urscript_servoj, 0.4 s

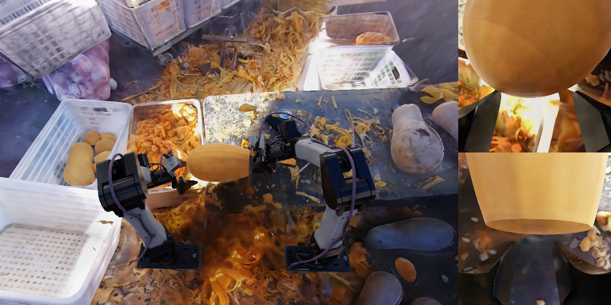R joints 14 105 60 -22 -53 -62, 331 -49 63, 4 83 -56, 100 -5 0, 44. L joints 23 105 35 1 77 70, 308 206 38, 45 -87 -21, -89 -45 -3, 86. Camera -132 29 909, 52 2 -85, 2 -100 -2
servoj([0.2425, 1.8365, 1.0508, -0.3798, -0.9248, -1.0742]) # right
rq_move(125) # right
servoj([0.3943, 1.8275, 0.6070, 0.0123, 1.3422, 1.2240]) # left
rq_move(2) # left

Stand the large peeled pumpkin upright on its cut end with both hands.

servoj([0.3952, 1.8286, 0.6061, 0.0152, 1.3313, 1.2094]) # left
rq_move(1) # left
